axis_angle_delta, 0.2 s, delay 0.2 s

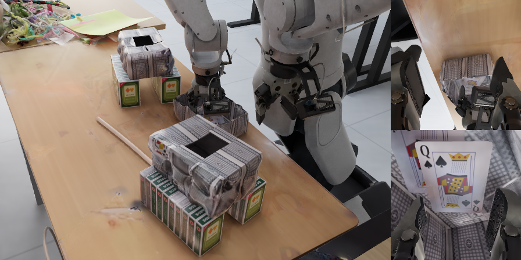R 194 -76 25, -11 -4 -99, 90 -43 -8, 61. L 205 193 175, -6 -6 -100, 98 -17 -5, 61. Camera 745 679 630, -46 -67 -58, -84 53 5

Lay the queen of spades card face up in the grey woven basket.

right position: 0.0 0.0 1.1; rotation: 0.37 0.88 -0.31 0.1; gripper: 6.0
left position: 0.0 0.0 0.0; rotation: 0.45 0.81 -0.39 0.1; gripper: 6.0
